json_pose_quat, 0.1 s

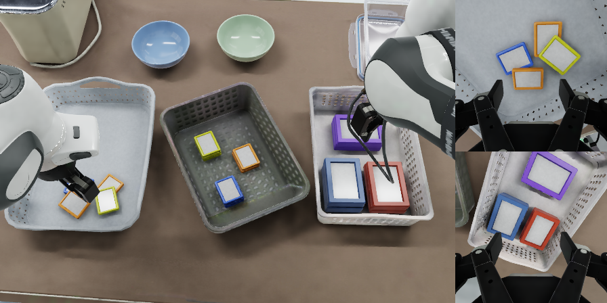R 453 -238 170, 0 -1 -100, 47 -88 0, 77. L 343 322 77, 5 4 -100, -51 -86 -6, 70. Camera 11 -2 858, 48 4 -88, 8 -100 -1
{"right": {"position": [0.453, -0.238, 0.170], "rotation": [0.003, 0.970, 0.244, -0.001], "gripper": 0.077}, "left": {"position": [0.343, 0.322, 0.077], "rotation": [0.025, -0.963, 0.267, -0.021], "gripper": 0.070}}

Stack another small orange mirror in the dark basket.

{"right": {"position": [0.453, -0.237, 0.170]}, "left": {"position": [0.335, 0.333, 0.060], "rotation": [0.020, -0.963, 0.266, -0.036], "gripper": 0.071}}
